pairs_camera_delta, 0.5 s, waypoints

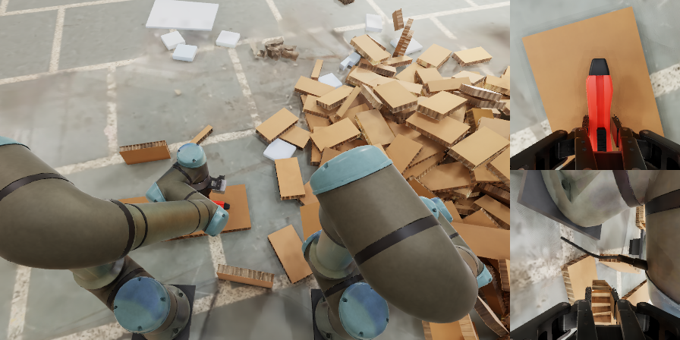R 250 249 898, -79 46 41, -58 -33 -74, 26. L -182 122 1054, -1 53 85, -13 84 -53, 32. Camera 1031, 1 -52 -85

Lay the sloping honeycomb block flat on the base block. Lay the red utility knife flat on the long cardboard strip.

R: position x=-58 y=+49 z=+21 rotation rx=-5.7 ry=-16.5 rz=-13.8 grip=-26 | L: position x=-1 y=+9 z=-1 rotation rx=+0.3 ry=-0.3 rz=-0.9 grip=-32
